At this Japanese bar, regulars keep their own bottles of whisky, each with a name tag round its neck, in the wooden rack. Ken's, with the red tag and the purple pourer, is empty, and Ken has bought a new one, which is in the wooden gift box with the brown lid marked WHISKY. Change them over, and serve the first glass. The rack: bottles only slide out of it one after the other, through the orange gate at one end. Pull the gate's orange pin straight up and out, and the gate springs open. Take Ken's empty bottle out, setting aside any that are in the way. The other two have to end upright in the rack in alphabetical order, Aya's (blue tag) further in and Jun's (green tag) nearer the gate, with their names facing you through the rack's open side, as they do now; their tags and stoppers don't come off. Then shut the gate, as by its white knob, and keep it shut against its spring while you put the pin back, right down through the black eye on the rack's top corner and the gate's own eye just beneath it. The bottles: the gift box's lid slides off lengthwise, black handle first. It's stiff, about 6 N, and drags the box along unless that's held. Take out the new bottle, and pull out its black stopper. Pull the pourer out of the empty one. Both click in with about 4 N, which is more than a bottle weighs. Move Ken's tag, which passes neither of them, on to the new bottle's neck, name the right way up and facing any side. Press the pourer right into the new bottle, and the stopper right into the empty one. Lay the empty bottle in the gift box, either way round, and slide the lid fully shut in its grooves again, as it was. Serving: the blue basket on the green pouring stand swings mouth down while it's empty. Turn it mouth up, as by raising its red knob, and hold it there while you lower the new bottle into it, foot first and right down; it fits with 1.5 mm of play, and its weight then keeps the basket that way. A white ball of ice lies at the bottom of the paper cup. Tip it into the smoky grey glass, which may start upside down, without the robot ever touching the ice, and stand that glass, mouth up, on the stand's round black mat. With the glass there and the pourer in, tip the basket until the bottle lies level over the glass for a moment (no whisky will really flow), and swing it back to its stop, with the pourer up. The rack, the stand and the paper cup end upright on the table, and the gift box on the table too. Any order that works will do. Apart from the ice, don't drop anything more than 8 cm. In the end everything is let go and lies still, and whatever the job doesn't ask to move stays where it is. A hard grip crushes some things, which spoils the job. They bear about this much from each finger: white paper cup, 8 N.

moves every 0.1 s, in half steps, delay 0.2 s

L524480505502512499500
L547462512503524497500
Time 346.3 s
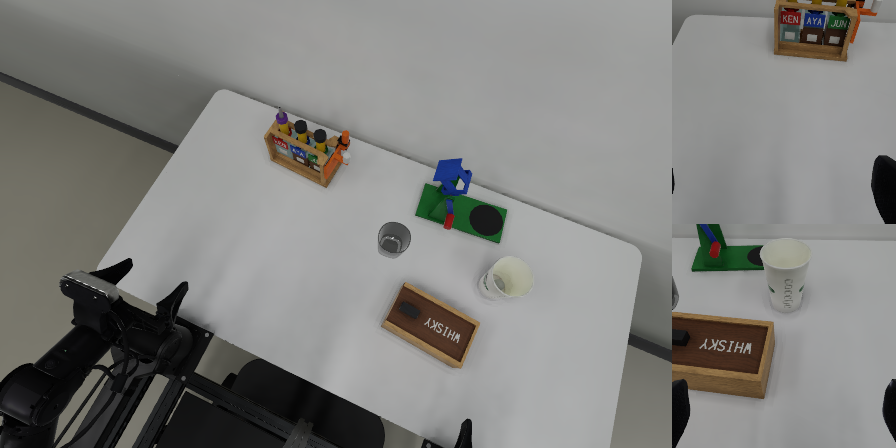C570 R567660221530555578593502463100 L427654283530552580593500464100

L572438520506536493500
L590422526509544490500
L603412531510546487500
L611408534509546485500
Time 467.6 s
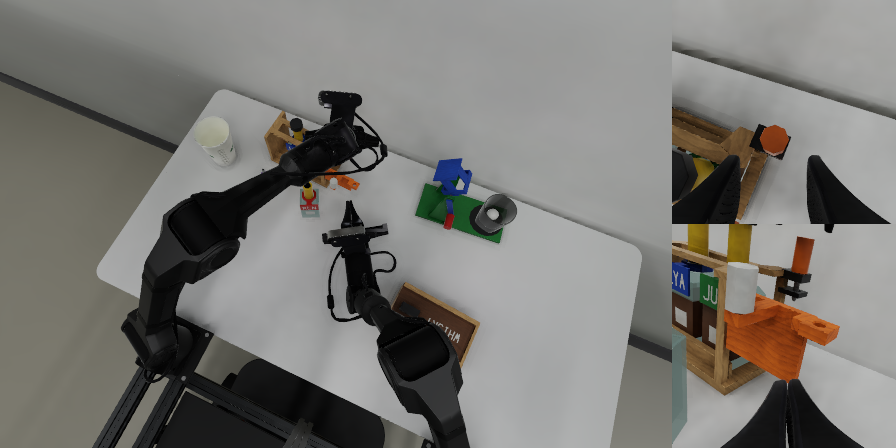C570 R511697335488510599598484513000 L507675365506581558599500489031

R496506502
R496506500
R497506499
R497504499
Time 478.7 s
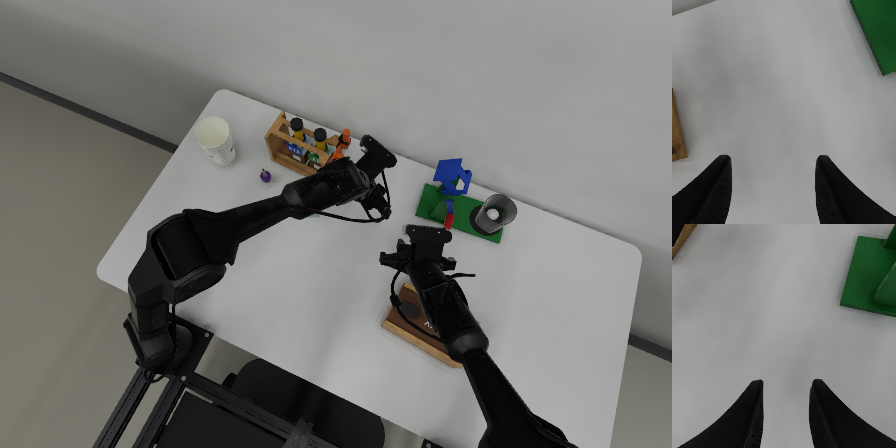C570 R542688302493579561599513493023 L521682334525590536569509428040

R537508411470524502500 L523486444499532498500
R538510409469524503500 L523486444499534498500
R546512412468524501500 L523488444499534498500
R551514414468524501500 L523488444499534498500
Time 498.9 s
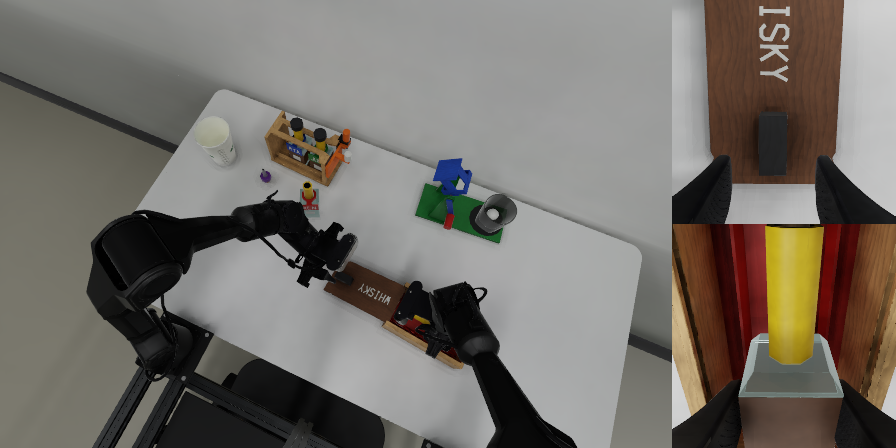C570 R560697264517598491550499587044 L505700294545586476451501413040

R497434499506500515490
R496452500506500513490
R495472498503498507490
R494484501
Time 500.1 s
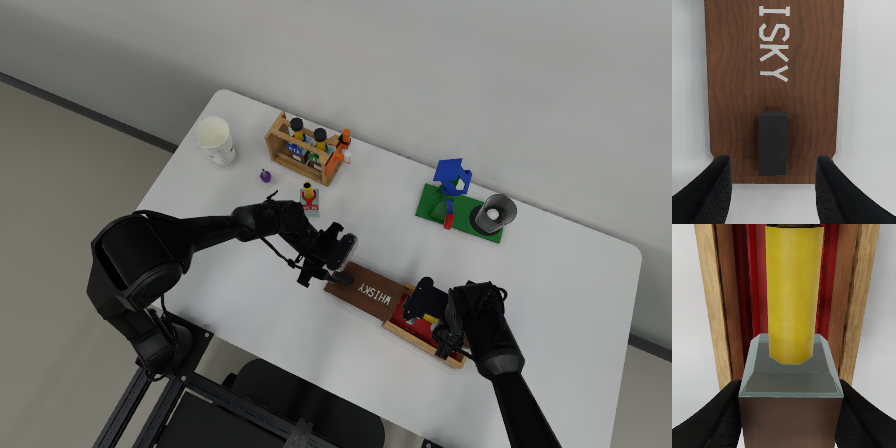C570 R559687264511599494550499587044 L505700294545586476451501413040

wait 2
R488496518511506506490
R478494534521510513490
R470488551531516517490
R467484563539520520490
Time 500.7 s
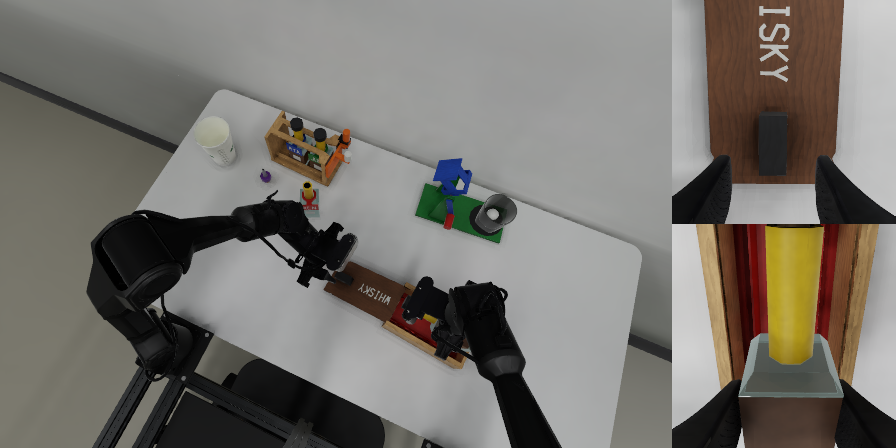C570 R557687266508600498551497586044 L505700294545586476451501413040

R466478566542522521490
R467474565542522521490
R471470563541524523490
R473466562541524523490
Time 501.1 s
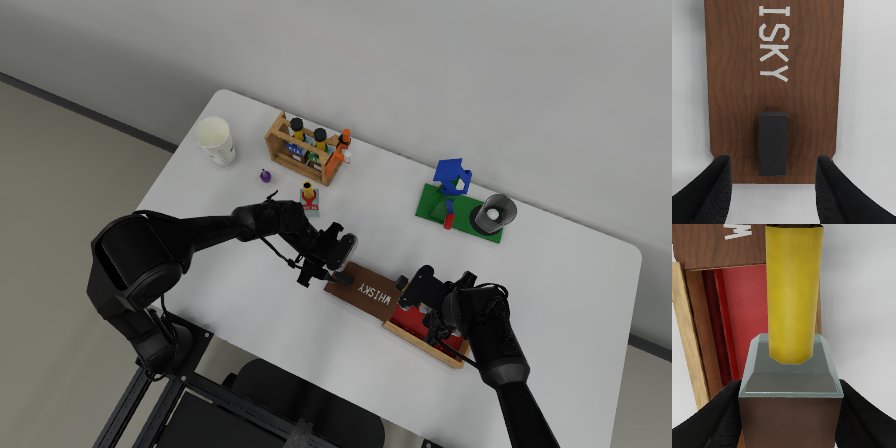C570 R553684274499599516560487579044 L505700294545586476451501413040

R474460564539524524490
R475456566541524523490
R476454570542524525490
R478450573542524525490
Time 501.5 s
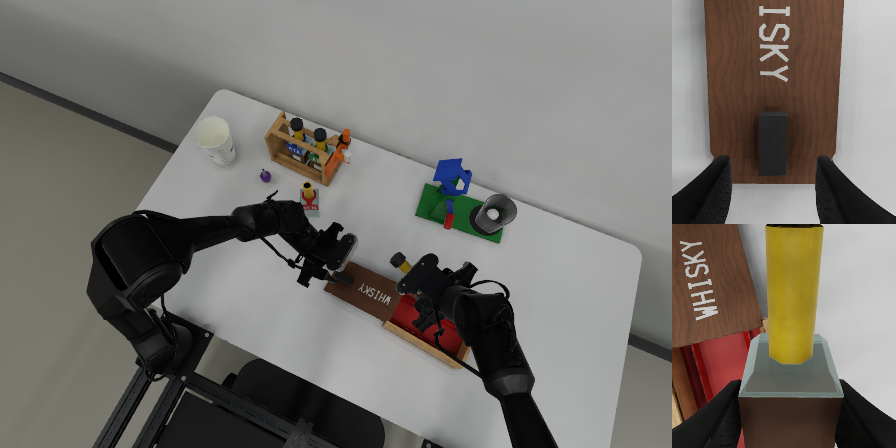C570 R548678284490592538572480567044 L505700294545586476451501413040

R479450577543524527490
R482448578541526528490
R484450586543526527490
R485454590541526528490
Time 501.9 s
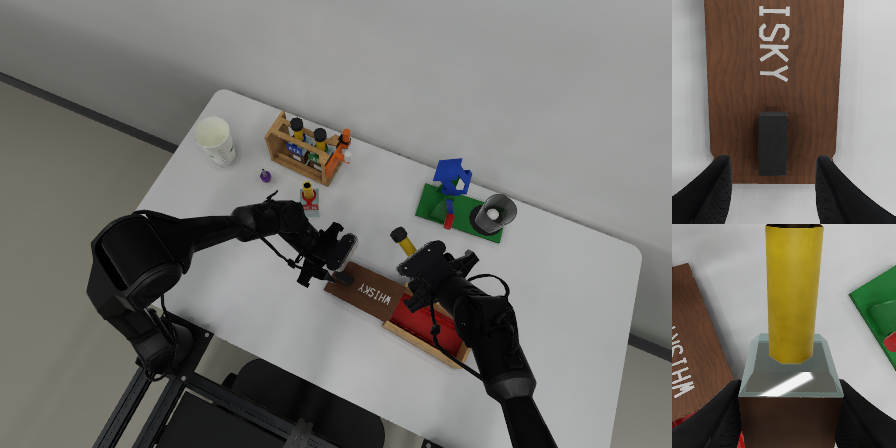C570 R545673293485583554580478555044 L505700294545586476451501413040

R486462601540526526490
R488466606539528524490
R493472582532522518490
R495482581530522517490
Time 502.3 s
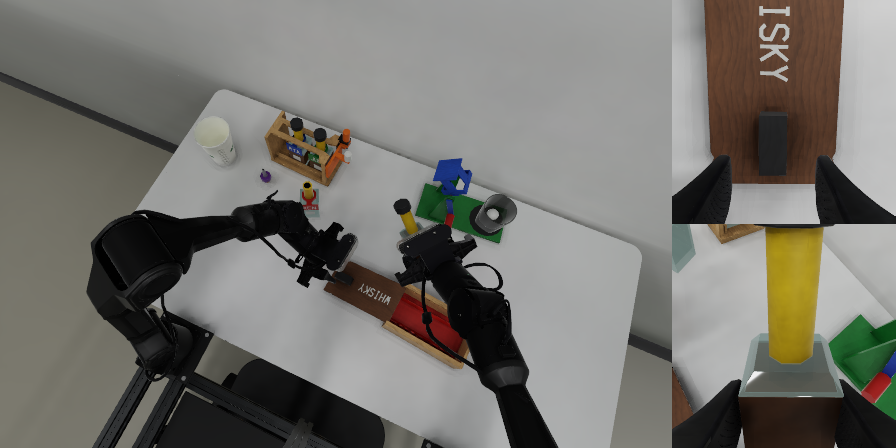C570 R542669308484569571590481539044 L505700294545586476451501413040

R495492588529522516490
R496496589529522516490
R496500594531522517490
R494502595534524518490
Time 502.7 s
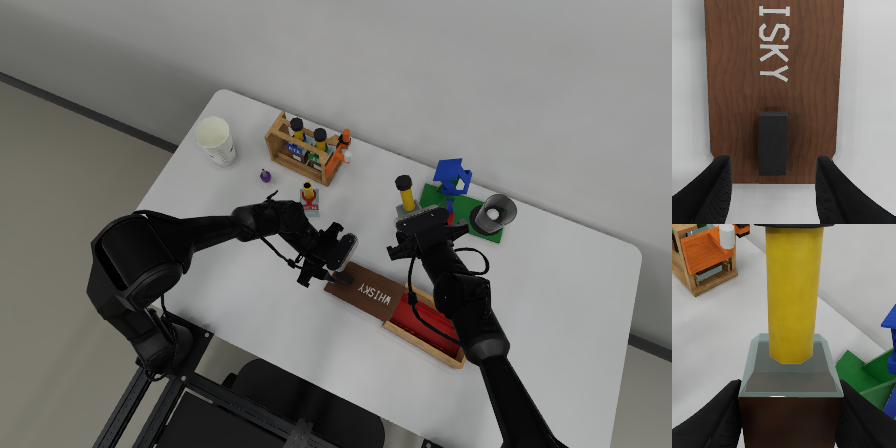C570 R540671318486561578594484530044 L505700294545586476451501413040

R495500588533522516490
R494506586535522515490
R494512586536524517490
R497504571533522516490
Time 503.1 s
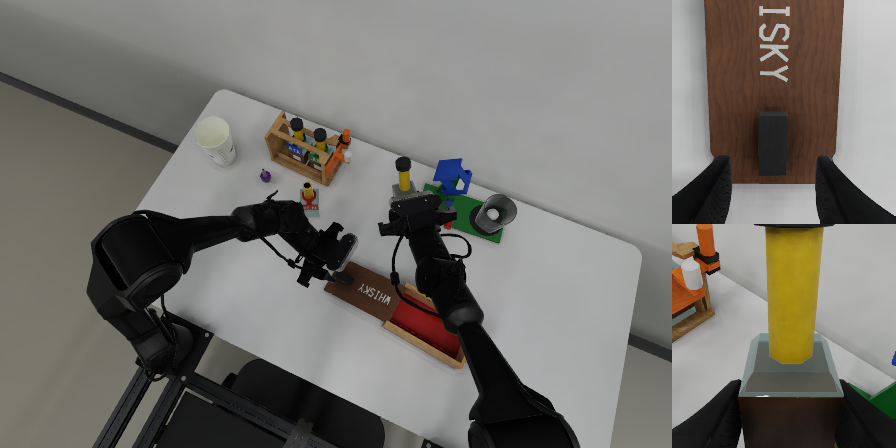C570 R539676331491551586598488518044 L505700294545586476451501413040

R503512566535524515490
R506518567539528513490
R506508554534522511490
R515518544535526509490 L503482521498486501500
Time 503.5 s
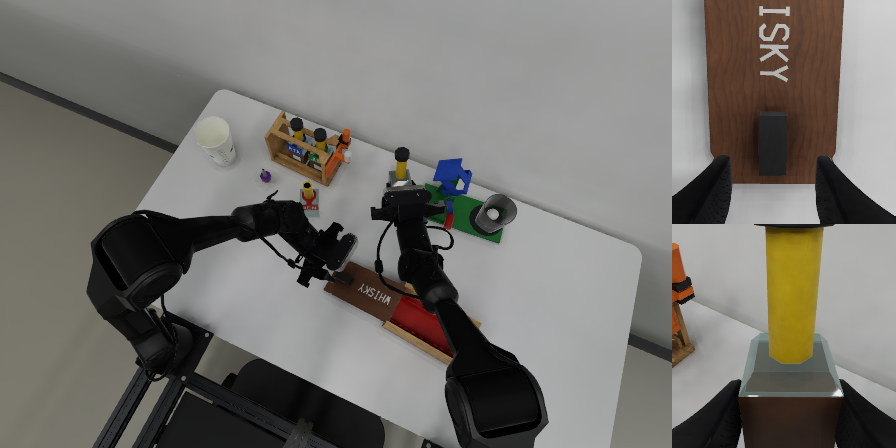C570 R538684342498539592600494505044 L505700294545586476451501413040

R522528540536532508490 L504464544496474502500
R518510531533526505490 L504468538496478502500
R520510520528522503490 L511462543497476499500
R519508513524520500490 L517456547497474499500
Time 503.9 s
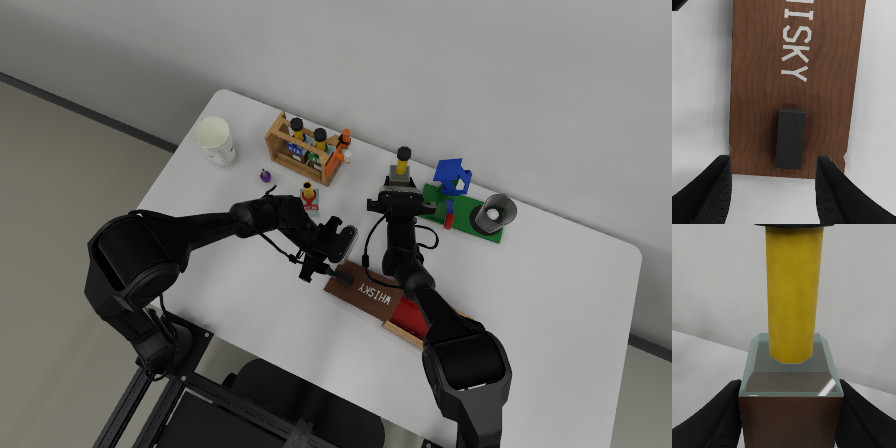C570 R540694347511528595599498489044 L506696300547586480461500408040

R519504513526520499490 L523452551497472499500
R515502509522516499490 L526448554498472496500
R511498506517510499490 L531446554499472494500
R509492505514506498490 L532446553499470494500
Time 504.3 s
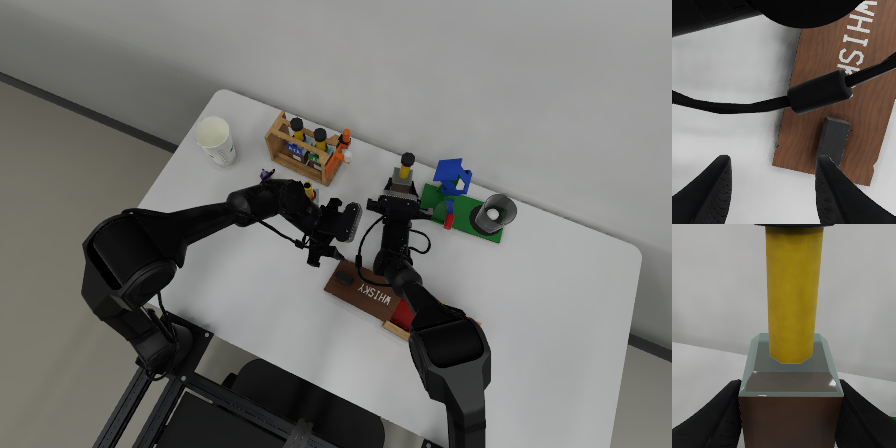C570 R543699349518524595598498482044 L510689308550585486473500404040

R505490506514506498490 L534442553499470494500
R504494505514504498490 L536442552499470492500
R503500503513504499490 L535444550499472492500
R503498501511502500490 L535448550499470492500
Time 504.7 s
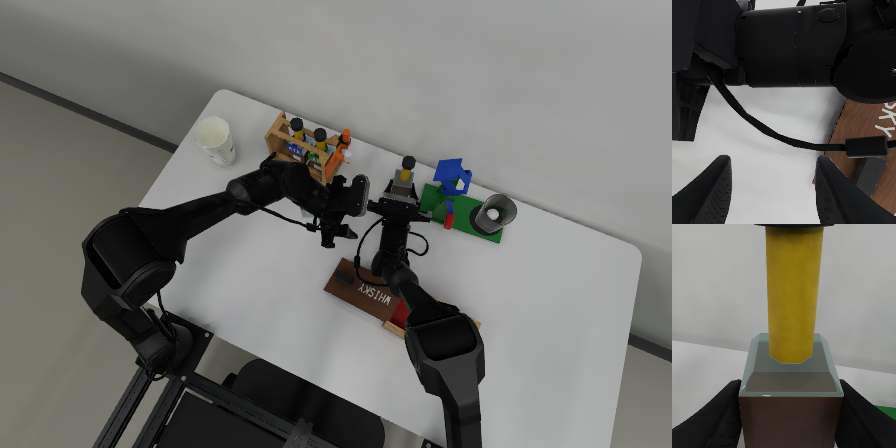C570 R543701349520521596598499479044 L516677318557582497491502400040

R501496502510502498490 L535450550499468492500
R501496502508502499490 L531456545497472493500
R500496500507500497490 L533462551497468493500
R500496500507500497490 L540468556497464493500
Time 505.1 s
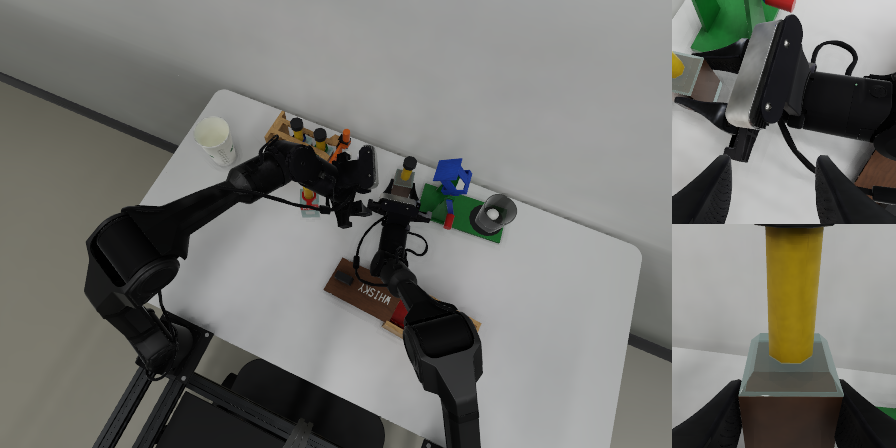C570 R544701349521519596598500479044 L521668326560580506506503400040

R500496500507500497490 L531484541496472495500
L537498545497470497500
L545508552498464496500
L538508542498472496500
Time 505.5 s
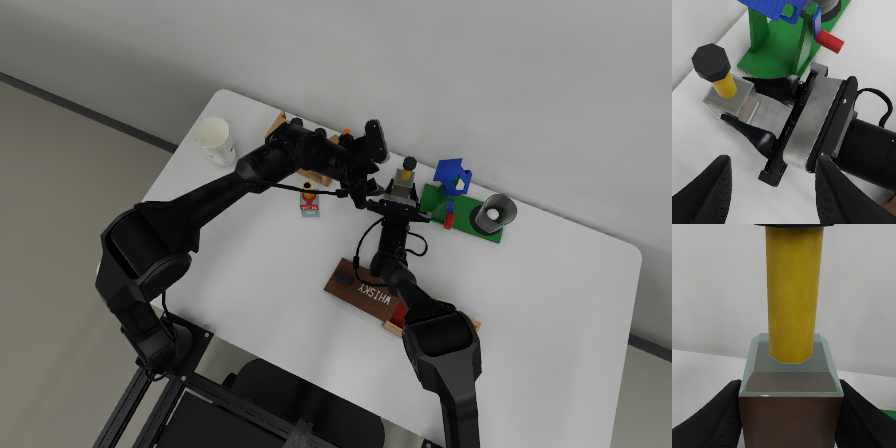C570 R544701349521517596598499478044 L525664334560579515523501403040

L539516539500474496500
L540520535503476497500
L541520534503476497500
L537520529503480497500
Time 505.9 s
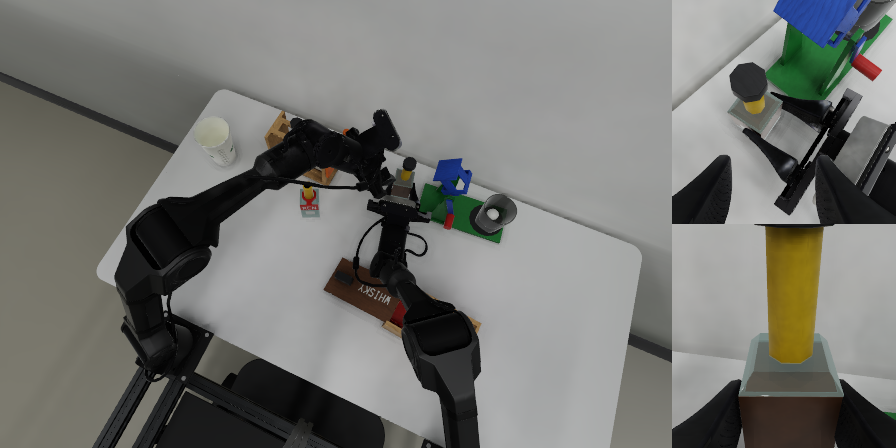C570 R544701349521516596598499479044 L531667341556579525540500408040

L527512521503488497500
L525510517502490495500
L524508515504490494500
L525508513504490494500
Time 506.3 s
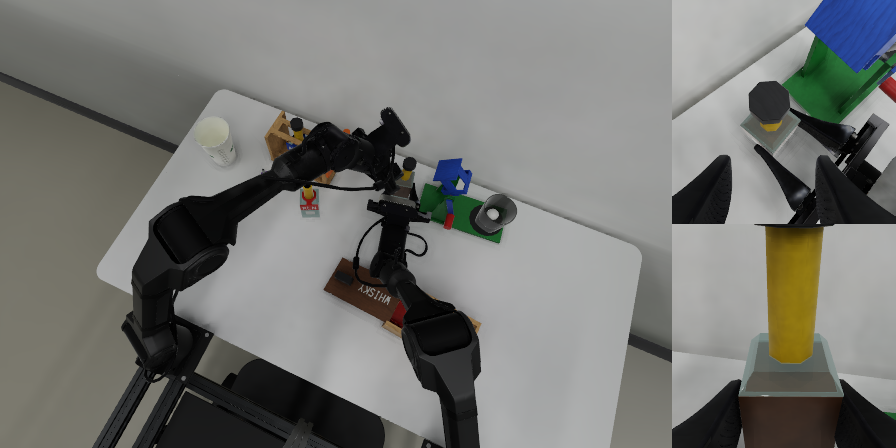C570 R544701349521516596598499479044 L534670345554579529548500412040

L525508513505492496500
L525508511505492496500
L525508511505494496500
L522506510502494495500
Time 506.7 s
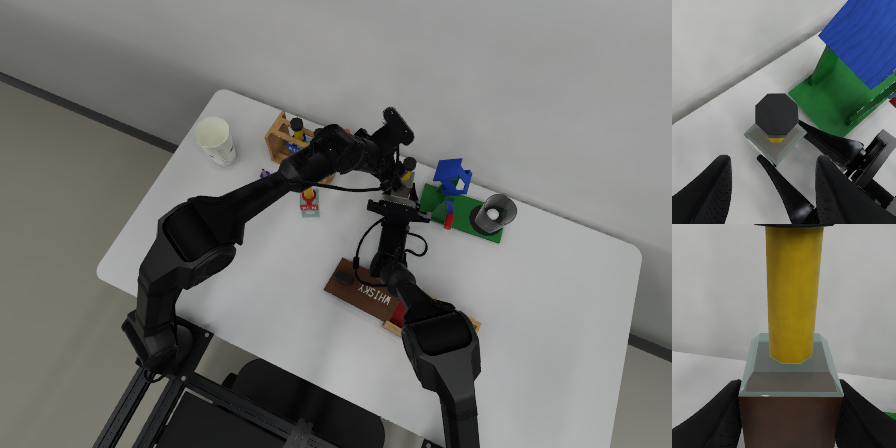C570 R544701349521516596598499479044 L536671347553578532552500415040

L520504506502496495500
L515500504
L514500502
L513498501
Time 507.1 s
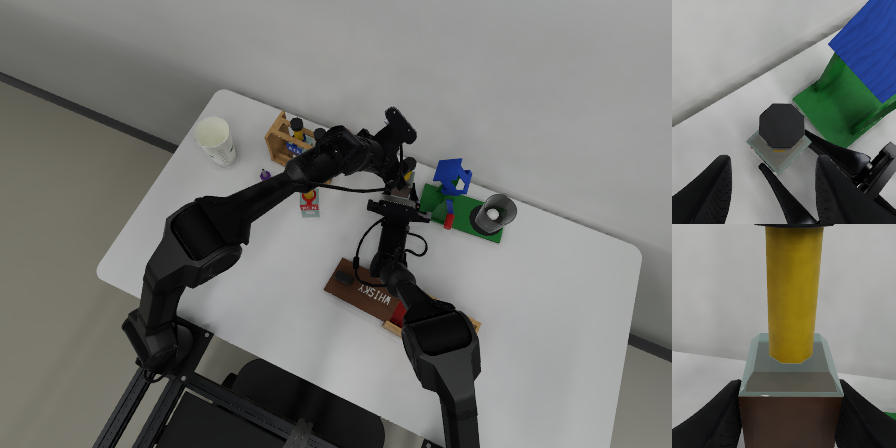C570 R544701349521516596598499479044 L537672347553578533554499416040

L513498501
L511500500
L507500501
hold
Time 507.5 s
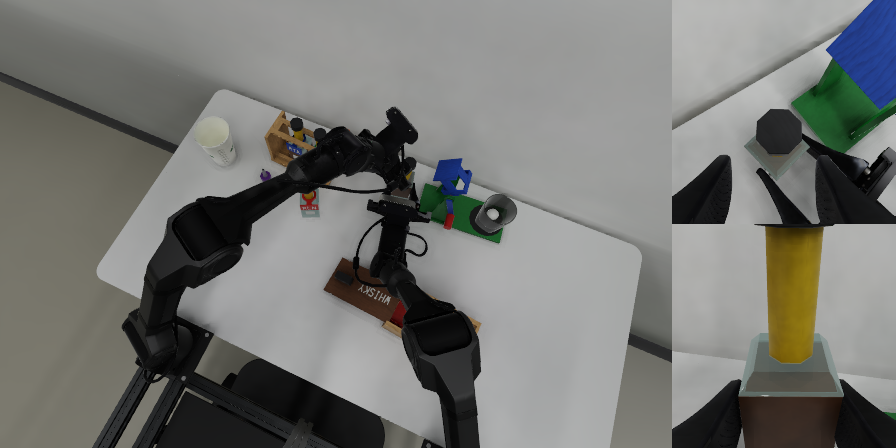C570 R544701349521516596598499479044 L538672348554577534554500416040

hold
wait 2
L513516510501506502500
L524532520501510502500
L531544521501510502500
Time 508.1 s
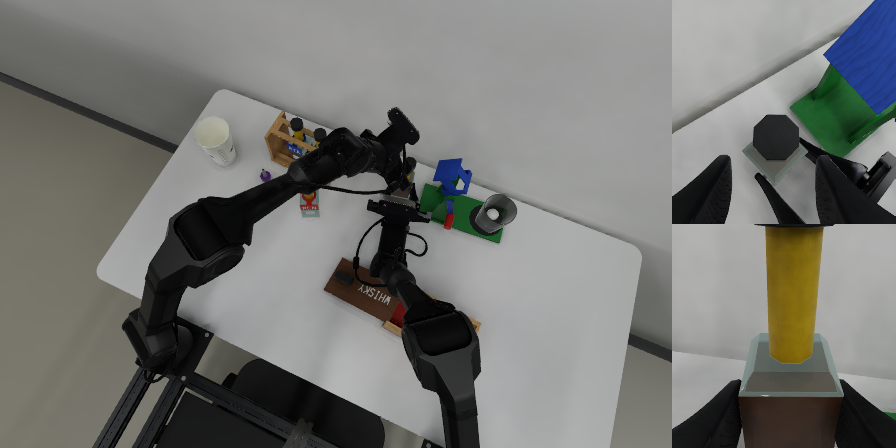C570 R544701349521516596598499479044 L540673349555576535553500415040

L529550516498506501500
L517534508
L504516505
hold
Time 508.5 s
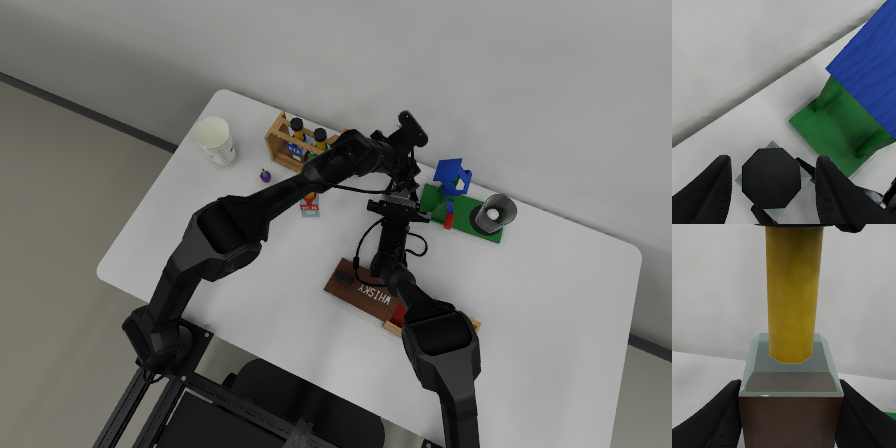C570 R544701349521516596598499479044 L545680351555577533550501414040

L499494503
L499494503
L497496503500500500460
L496500502498500501460
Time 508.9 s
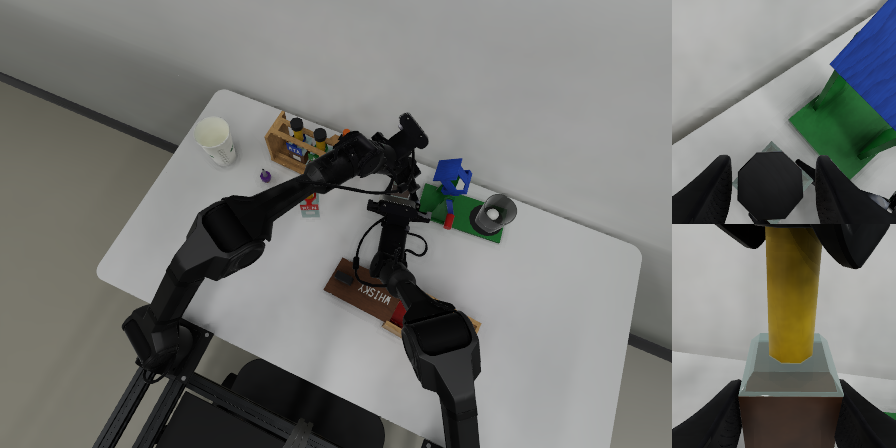C570 R544701349521516596598499479044 L545680351555577533550501414040

L498500501498500501473
L497500499498500501474
L499502498498500501474
L499486498
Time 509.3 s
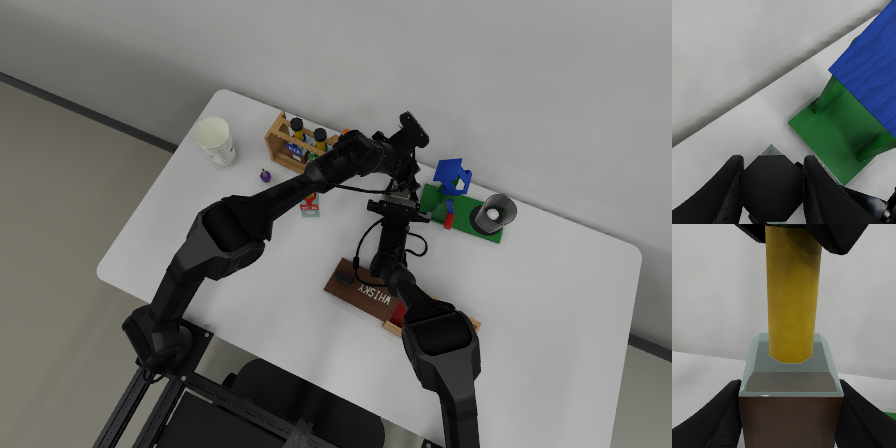C570 R544701349521516596598499479044 L545680351556576533550500414027

L497470499
L497452497
L497436499
R504506498 L501444502
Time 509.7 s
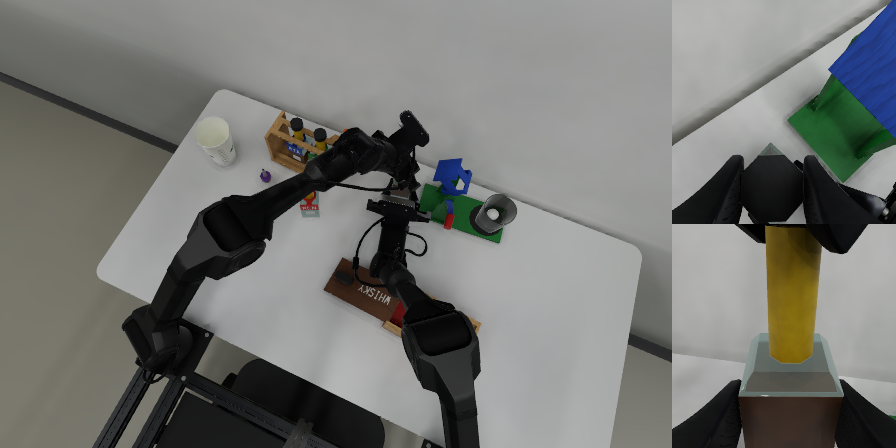C570 R543700349521515597598499479044 L544677351554578531550500413027

R504506500 L499464503
L498486501
L496494500
L496492500
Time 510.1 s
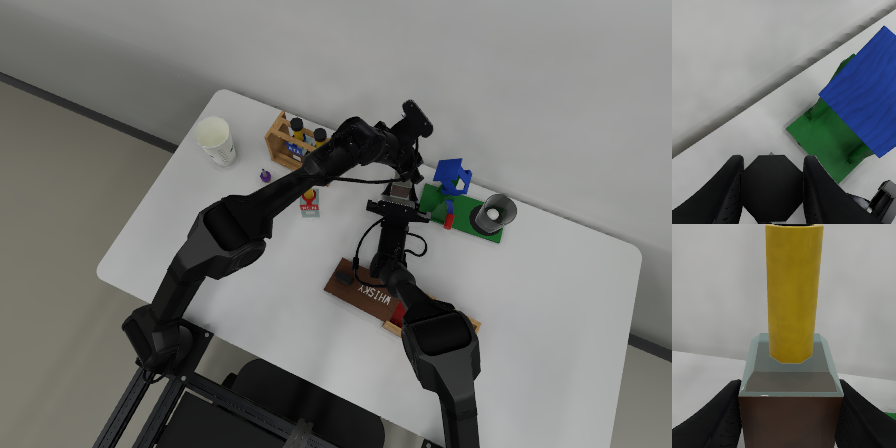C570 R543701349521516596598499479044 L545672351556577531550500413027

L497492499
L498494501
L498494501
L500496500
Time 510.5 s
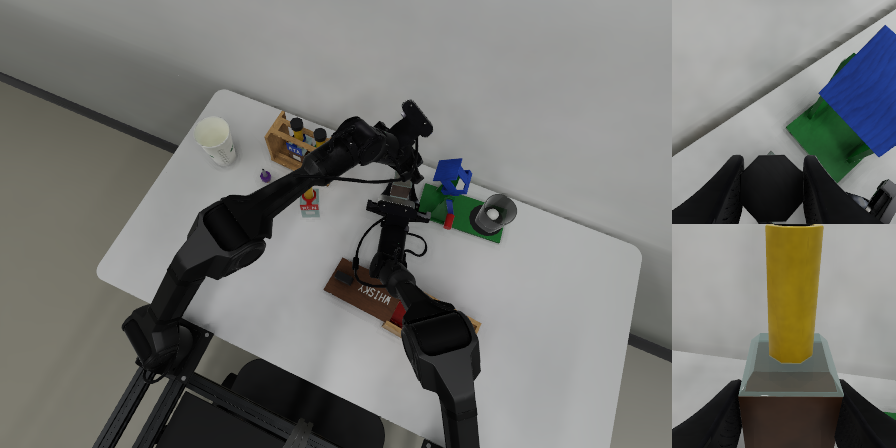C570 R543701349521516596598499479044 L545672351555577532550499414027

L501496497
L501496497
hold
hold
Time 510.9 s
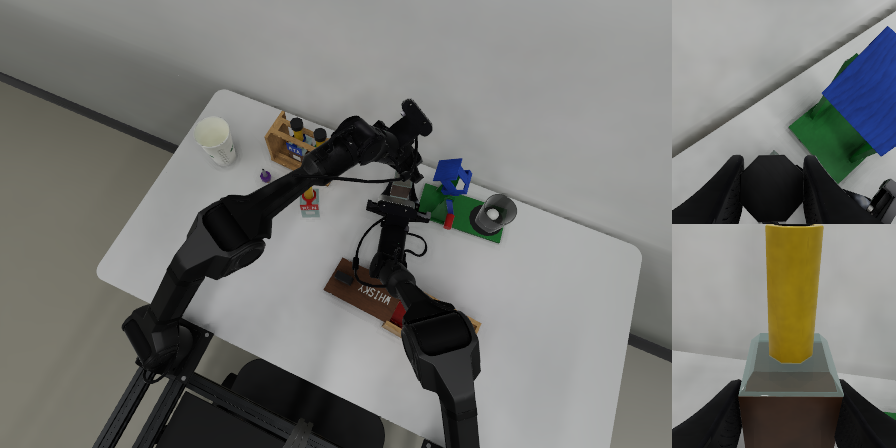C570 R543701349521516596598499479044 L544671351555577532551500414027

hold
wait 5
R500500500500500500518 L470496507500492500490
R500500500500500500518 L442490513500484500490
R500500500500500500515 L445486518502484499490
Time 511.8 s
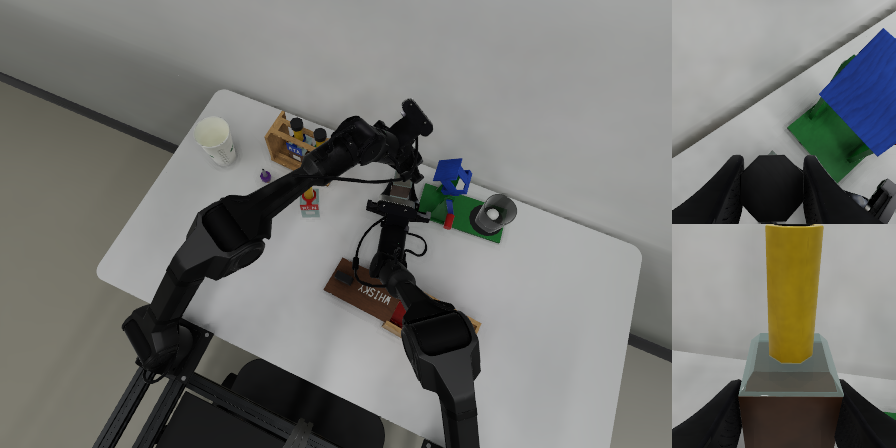C570 R543700350521516597598499479053 L542671350554578532551500414027

R499504498 L436482519504482498490
R501506497 L424486516503482497490
R501506497 L413488512501480497490
R501506497 L434488514503484497490
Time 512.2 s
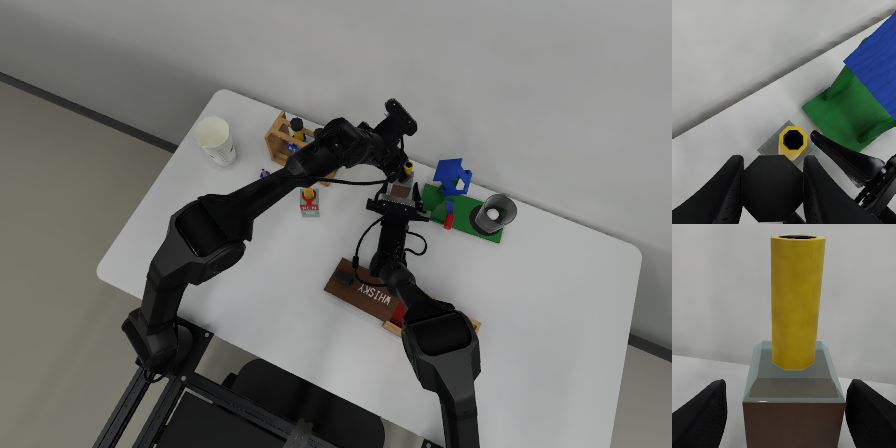C570 R543700350521515597598499479061 L533669350551578536558500418027

R496500480 L435490507503484497490
R492494462 L428496499504484498490
R491490449498500501500 L416498493501482497490
R488490464 L441496500501488497490
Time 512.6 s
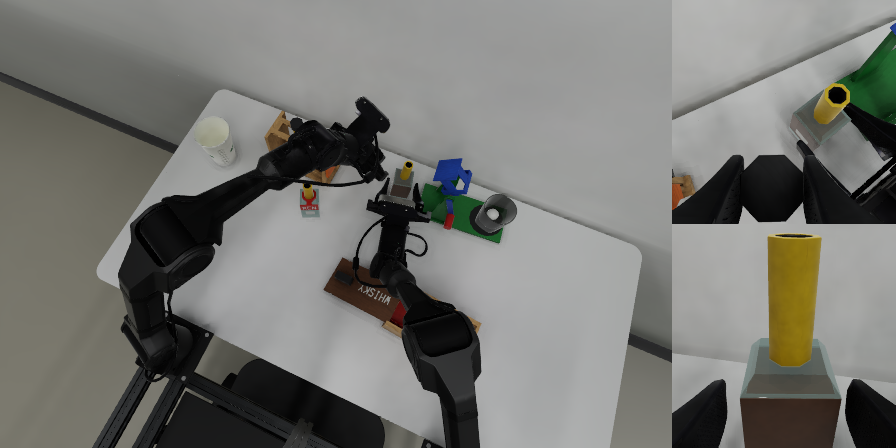C570 R544699347521516596598498479061 L521668350548578541565500424027

R474486457 L452498501503490497490
R461482447498498501500 L456500500503490497490
R451478439498496501500 L455502496502490499490
R439478442498492501500 L470500502502492499490
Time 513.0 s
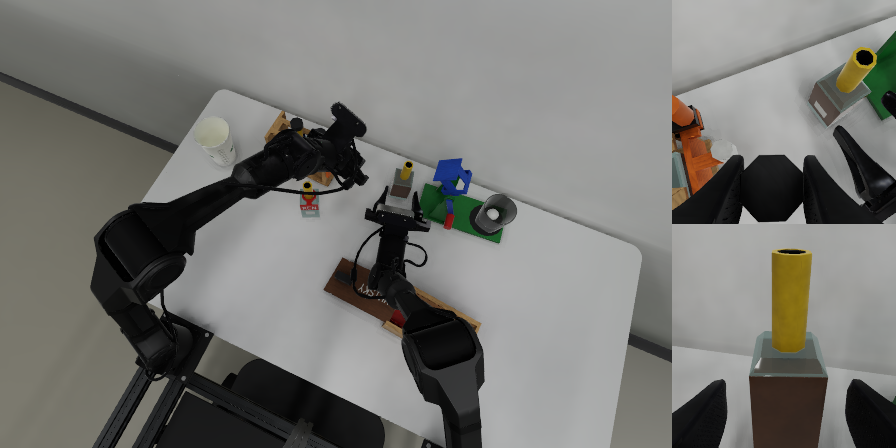C570 R540696340521516596598498479061 L512668348545578543569500428027

R434480446498492501500 L484496507
R429482448496490502500 L493496510
R451490465498494501500 L495498509
R449494470498494501500 L495498509
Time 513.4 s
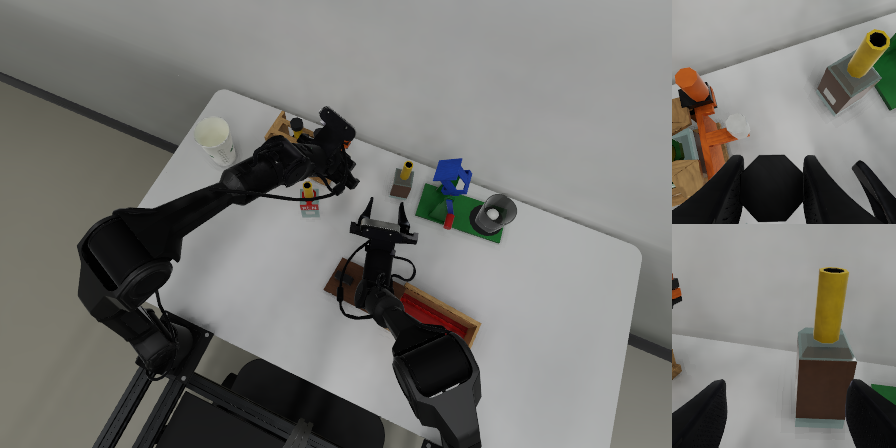C570 R528691331515517597599500485061 L508668347544578545571500430027

R438496469497492499500 L495498509
R427496464495490498500 L497498508
R444498472497492497500 L500498504
R443502479497492497500
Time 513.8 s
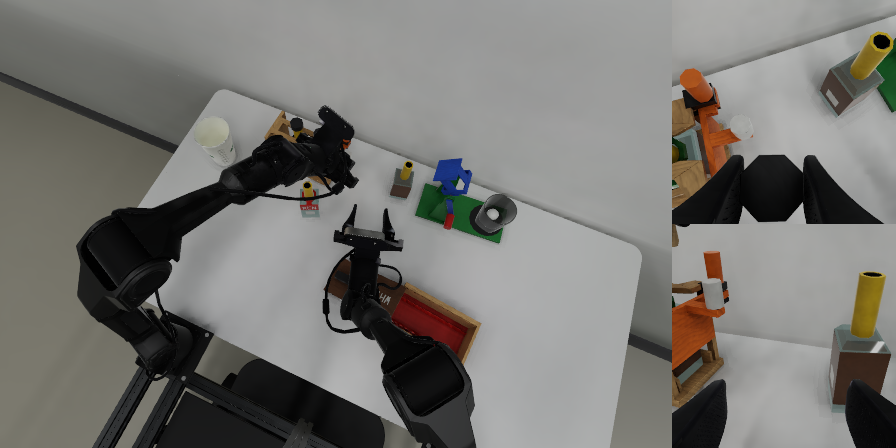C570 R518689326510517598599501490061 L508668348544577546572500430027

R434506484495492498500
R420506487495490498500
R437510491495492498500
R438520493492490497500
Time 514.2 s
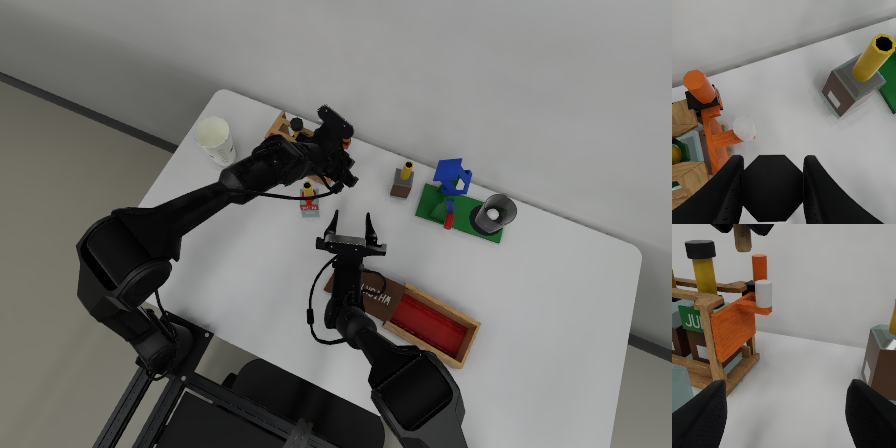C570 R509687324507516598600501493061 L508668348544577546572500430027

R441528496492492497500
R439528496492492497500
R443528495492492497500
R452526495492492497500
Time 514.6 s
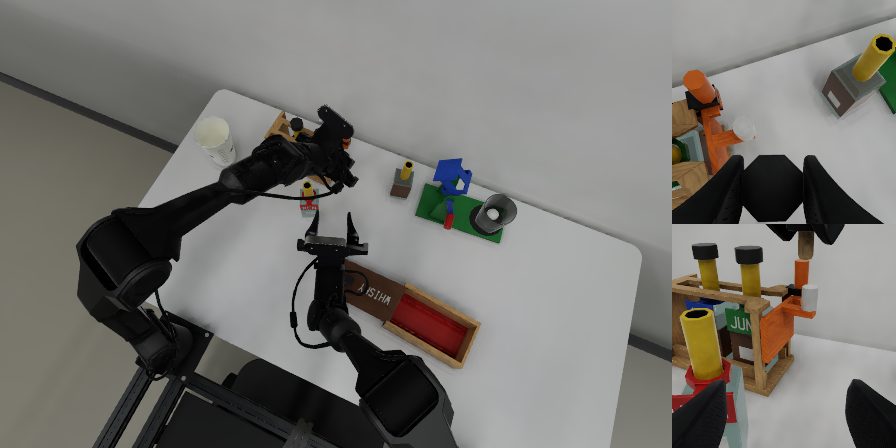C570 R499687324503517599600501497061 L508668348544577546572500430027

R462526497492494497500
R468524497492494497500
R472524495492494497500
R474524496495494498500
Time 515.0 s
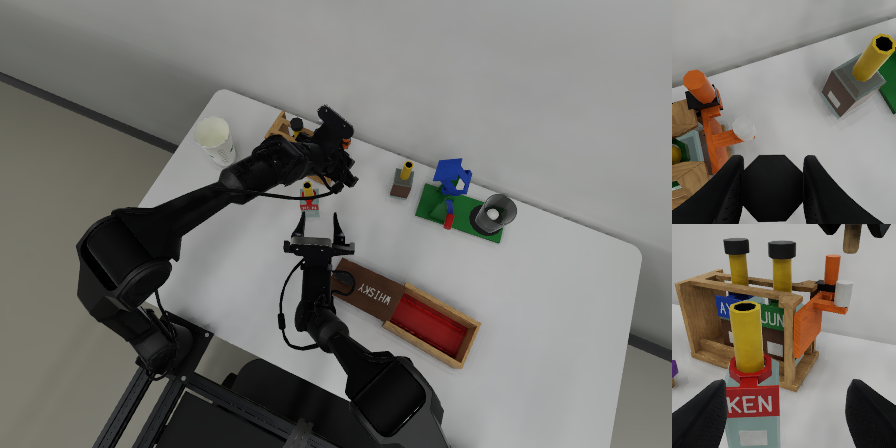C570 R494688324501518598600501499061 L508668348544577546572500430027

R474524496495494498500
R474524496495496498500
R474522496494496496500
R481522496494496496500
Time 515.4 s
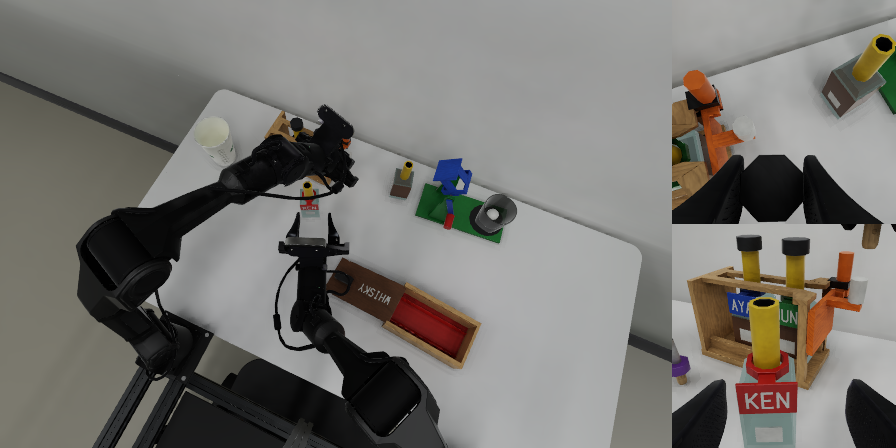C570 R490688324499518598600502501061 L508668348544577546572500430027

R488524497494496496500
R490524498494496496500
R492522497495496498500
R492522497495496498500
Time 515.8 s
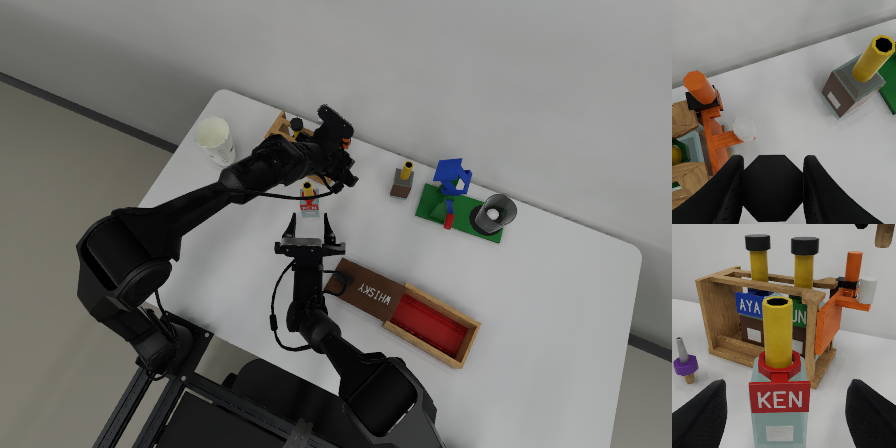C570 R489688323499518598600502501061 L508668348544577546572500430027

R492522497495498498500
R492518497495498498500
R493510499
R496502500
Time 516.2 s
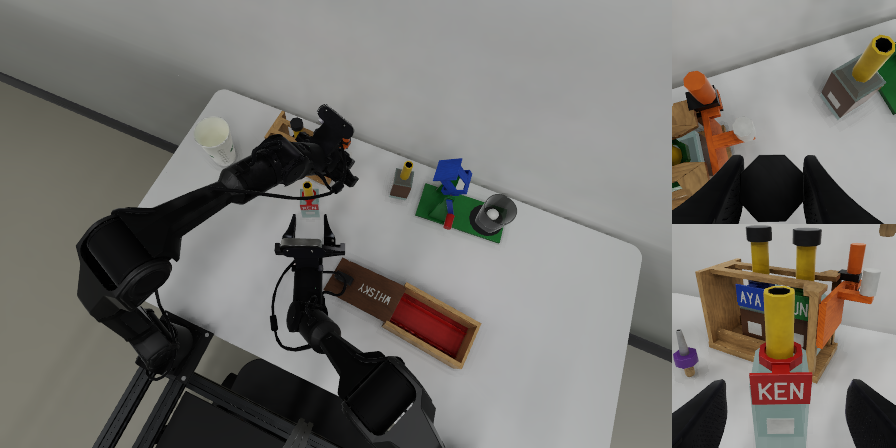C570 R489691323498520598600501502061 L508668348544577546572500430027

hold
hold
hold
R502502514
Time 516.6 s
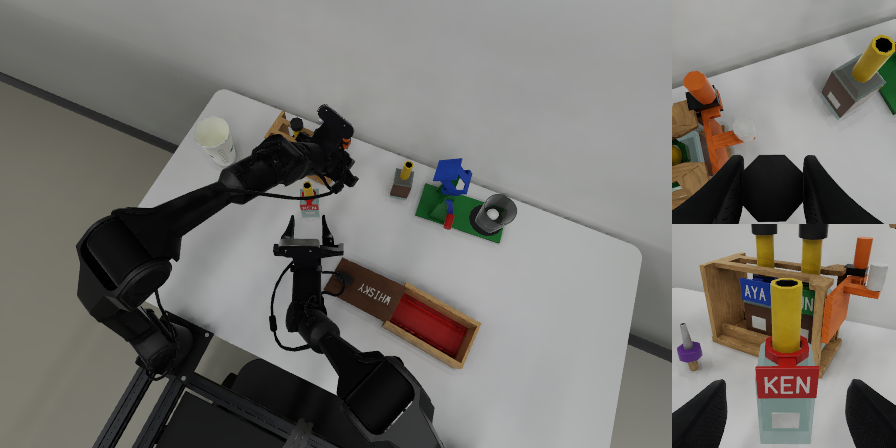C570 R488691323498521598600501502061 L508668348544577546572500430027

R504504529
R504508538
R506508543
R506508543
